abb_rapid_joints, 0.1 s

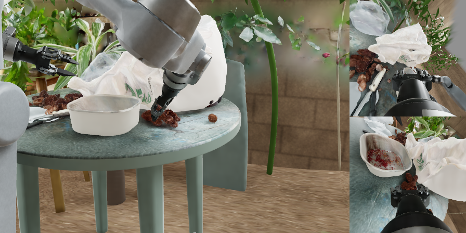R joints -90 34 34 103 -5 1 -42, 423 -330 48, 56 45 -70, 83 -29 48, 76. L joints 69 -48 -2 -117 -91 28 -9, 423 -27 171, 49 -80 -34, -33 -53 78, 53. Camera -605 -702 359, 91 29 -29, 30 -95 0
T_ROB_R: MoveAbsJ [-89.7,34.0,34.2,103.2,-4.7,1.2,-41.5], vmax, fine, tool0;
T_ROB_R: g_MoveTo 75.7;
T_ROB_L: MoveAbsJ [68.6,-48.5,-2.0,-116.9,-90.7,28.4,-8.6], vmax, fine, tool0;
T_ROB_L: g_MoveTo 52.6;

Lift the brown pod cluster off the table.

T_ROB_R: MoveAbsJ [-87.5,35.0,31.9,102.2,-5.7,1.0,-41.1], vmax, fine, tool0;
T_ROB_R: g_MoveTo 74.9;
T_ROB_L: g_MoveTo 51.9;
